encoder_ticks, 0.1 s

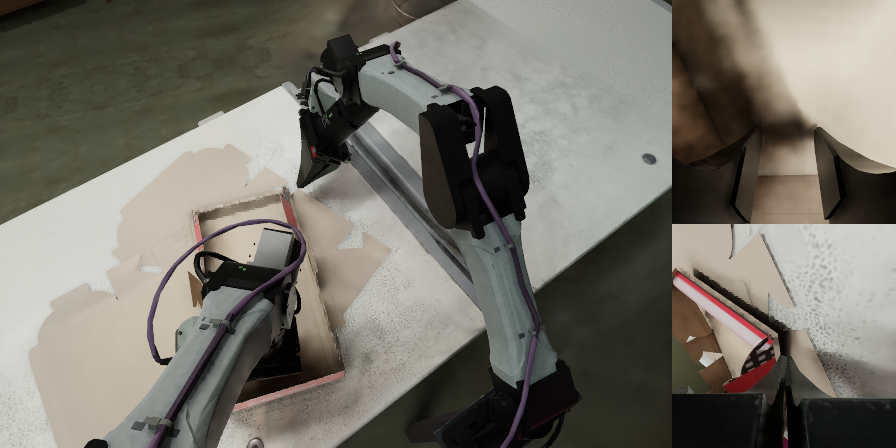R joints -8 143 118 -55 -41 12, 490 -180 38, 22 63 -75, -20 -72 -67, 0. L joints -42 113 74 -55 -10 -111, 252 -4 20, 6 17 -98, 93 -37 -1, 43. Camera 99 -1 685, 39 -25 -89, -54 -84 0
1959,3679,3392,1421,1584,2187,0,1571,3333,2890,1418,1937,791,43

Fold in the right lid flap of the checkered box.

1963,3714,3393,1417,1580,2183,0,1574,3342,2888,1409,1942,788,43
